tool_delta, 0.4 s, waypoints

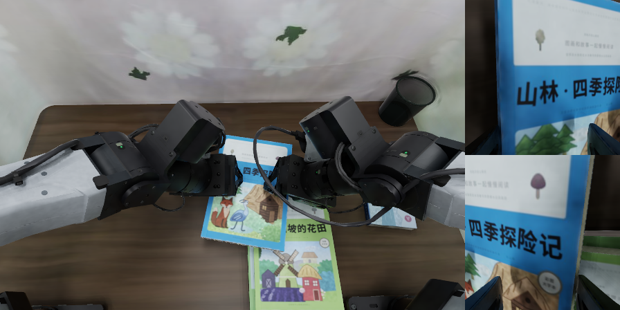R 98 469 169, -44 88 18, 88 46 -9, 54. L -11 467 187, 47 84 28, 88 -45 -14, 62. Camera 565, 1 89 45, 100 -1 0

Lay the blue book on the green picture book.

R456515471515490487499 L451561502493503490499
